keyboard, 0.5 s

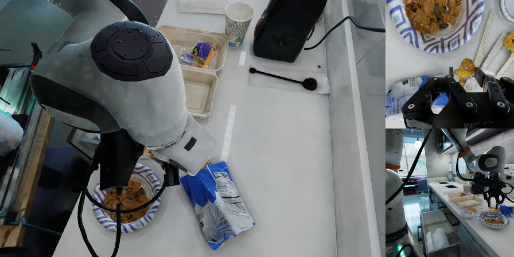R -49 486 156, 2 100 1, -17 0 99, 42. Camera 539, -1 89 45, 100 1 0

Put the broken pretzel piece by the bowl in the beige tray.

> f1 s1 x1
